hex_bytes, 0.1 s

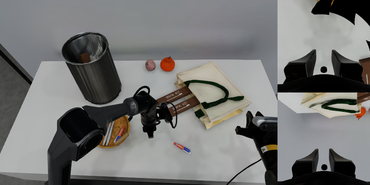R 343 580 262, 12 31 94, -99 -1 13, 22. L -12 761 307, 0 100 2, -11 -2 99, 33. Camera 851, -6 84 54, 100 8 0

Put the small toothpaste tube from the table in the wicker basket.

800800800800800800C5B6F97CB8088018049C29BE
